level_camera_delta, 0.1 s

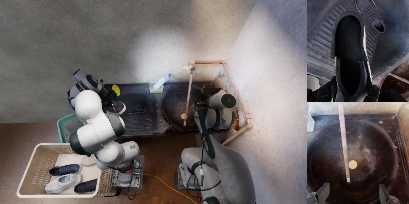R 351 897 522, 1 89 46, 100 0 -3, 89. L -297 971 579, 50 86 -13, 63 -25 74, 56. Camera 1157, 0 85 52, 100 0 0

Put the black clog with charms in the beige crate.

R500500500500500500501 L429466471506484506460
